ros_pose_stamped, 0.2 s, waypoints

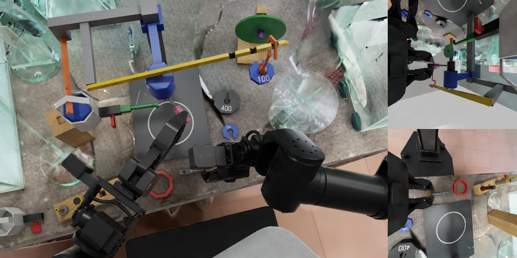R 308 -35 13, 6 43 -90, 99 -14 0, 14. L 384 -6 277, 67 -74 0, -1 0 100, 12. Camera 200 16 977, 22 -5 -97, -23 -97 0
right_pose: {position: {x: 0.3079, y: -0.0353, z: 0.0127}, orientation: {x: -0.736, y: -0.640, z: -0.169, w: 0.145}}
right_gripper: {position: 0.0140}
left_pose: {position: {x: 0.3840, y: -0.0056, z: 0.2771}, orientation: {x: 0.660, y: 0.251, z: 0.256, w: 0.660}}
left_gripper: {position: 0.0122}

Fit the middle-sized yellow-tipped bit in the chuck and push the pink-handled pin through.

right_pose: {position: {x: 0.3062, y: -0.0354, z: 0.0337}, orientation: {x: -0.736, y: -0.639, z: -0.168, w: 0.145}}
right_gripper: {position: 0.0000}
left_pose: {position: {x: 0.3840, y: -0.0056, z: 0.2770}, orientation: {x: 0.660, y: 0.251, z: 0.256, w: 0.660}}
left_gripper: {position: 0.0000}
